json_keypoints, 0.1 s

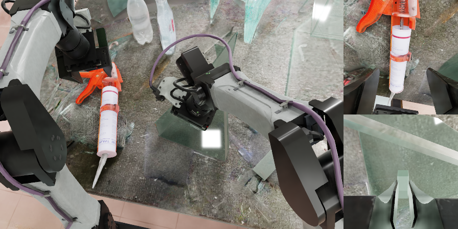R 324 66 36, 10 37 -92, 98 -22 2, 16. L 363 341 155, 32 9 -94, 35 -94 3, 75. Camera 0 3 709, 44 18 -88, 20 -97 -10
{"right": {"points": [311.6, 22.1, 146.8, 306.3, 70.2, 35.5, 341.3, 62.3, 36.2]}, "left": {"points": [325.5, 330.5, 268.8, 380.0, 296.7, 156.9, 346.7, 385.2, 153.9]}}

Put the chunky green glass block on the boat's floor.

{"right": {"points": [313.6, 18.7, 134.3, 312.7, 66.9, 23.9, 333.2, 62.7, 23.9]}, "left": {"points": [325.7, 330.3, 268.8, 380.5, 295.9, 156.9, 346.7, 385.5, 153.9]}}
